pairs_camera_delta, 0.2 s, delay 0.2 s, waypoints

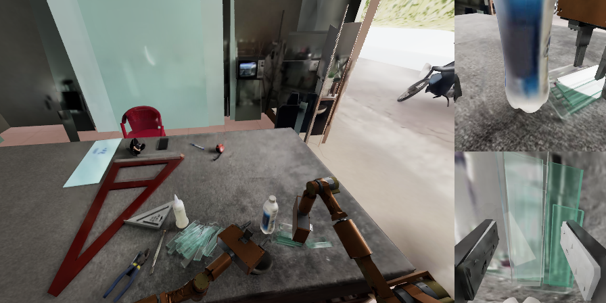R 288 352 795, -1 81 59, -29 56 -77, 37. L 120 318 741, 70 -25 67, 70 41 -58, 84. Base. Camera 785, 0 -82 -58

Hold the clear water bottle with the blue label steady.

R: position x=+1 y=-75 z=-54 rotation rx=-0.5 ry=+0.0 rz=+0.2 grip=+4 | L: position x=+25 y=-12 z=+34 grip=-1 | base forward=+0 left=+0 turn_left=+0.1
